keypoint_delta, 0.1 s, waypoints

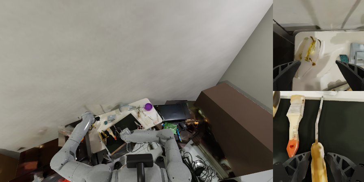R -155 1134 456, -31 88 36, 76 0 66, 37. L -442 1049 573, -16 90 40, 93 0 38, 73. Camera 1169, 0 72 69, 100 0 0

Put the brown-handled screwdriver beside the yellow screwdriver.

R500498501496500497503499503 L500501500503499502495498499
